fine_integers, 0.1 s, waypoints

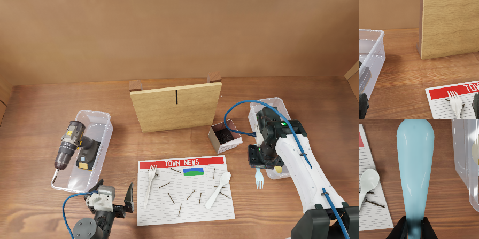R 286 -245 144, -4 -1 -100, -11 -99 1, 12. L 230 224 159, 96 -16 -25, -16 -99 2, 95. Camera 45 21 933, 47 -1 -88, -3 -100 -1
28568,-24487,14357,31261,-1691,-585,1153,22982,22423,15852,23834,-1763,18504,9480

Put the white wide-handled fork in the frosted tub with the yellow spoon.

33741,-30232,16736,31368,790,-135,0,22983,22422,15884,23826,-1764,18512,9480
